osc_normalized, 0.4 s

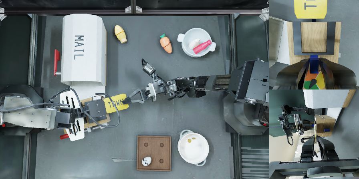R 28 30 124, -27 96 1, -2 1 -100, 3. L -16 178 136, 3 -14 -99, -96 -26 1, 16. Camera -8 0 851, 11 -1 -99, 0 -100 1

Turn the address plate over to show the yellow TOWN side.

[-0.042, -0.003, -0.004, -0.005, -0.029, -0.012, 1.00, 0.000, 0.000, 0.000, 0.000, 0.000, 0.000, 1.00]
